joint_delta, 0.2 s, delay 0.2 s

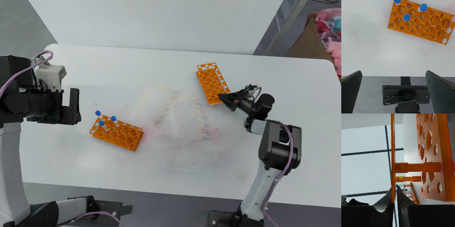R joints -12 136 74 53 -61 85, 524 -220 100, 65 76 -7, -9 -2 -100, 4. L joints 11 85 111 -88 4 11, 270 326 322, 48 2 -88, 0 -100 -3, 87. Camera 48 -17 854, 43 3 -90, 8 -100 1

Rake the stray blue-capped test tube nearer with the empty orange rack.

R499439502450491504496
